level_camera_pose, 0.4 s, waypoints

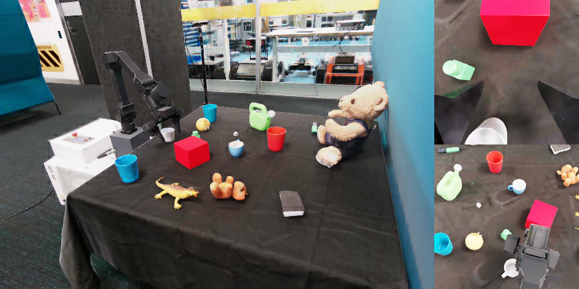R -233 467 1031, 39 87 -29, -72 9 -69, 79. Camera 536, -3 46 89, 100 7 0
R442617508539587471428509431079

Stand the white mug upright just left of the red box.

R432614532510599488422500437086
